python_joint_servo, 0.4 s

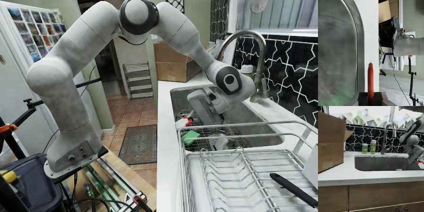R joints -21 55 -20 -86 19 74 131, 393 -266 300, -62 63 -46, -33 33 89, 5. Camera -111 -625 677, 60 67 -44, 70 -71 -12
arm.servo_j([-0.371, 0.963, -0.354, -1.494, 0.332, 1.297, 2.280])
arm.gripper.move(0.005)

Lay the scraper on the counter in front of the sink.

arm.servo_j([-0.383, 1.027, -0.322, -1.459, 0.328, 1.157, 2.288])
arm.gripper.move(0.001)
